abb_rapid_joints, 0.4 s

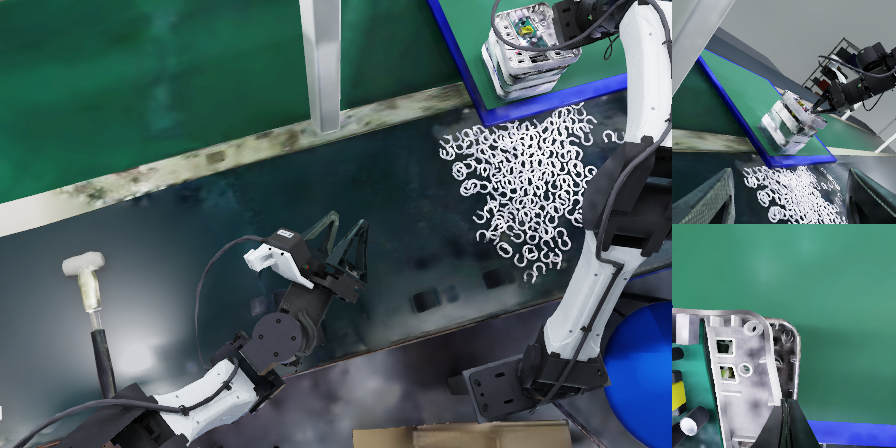R joints -24 127 121 -63 -11 -24, 483 -486 144, 40 3 -92, 5 -100 -1, 2. L joints -64 103 37 69 -21 -39, 263 -79 187, 74 -67 4, -53 -55 64, 56. Camera 56 -10 1047, 24 -7 -97, -27 -96 0
T_ROB_R: MoveAbsJ [-23.6,126.9,121.1,-63.4,-10.6,-24.5], vmax, fine, tool0;
T_ROB_R: g_MoveTo 1.8;
T_ROB_L: MoveAbsJ [-63.5,103.4,37.4,68.9,-21.4,-38.9], vmax, fine, tool0;
T_ROB_L: g_MoveTo 55.9;

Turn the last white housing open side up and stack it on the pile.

T_ROB_R: MoveAbsJ [-23.7,126.5,118.0,-60.2,-10.7,-24.3], vmax, fine, tool0;
T_ROB_R: g_MoveTo 0.0;
T_ROB_L: g_MoveTo 56.4;
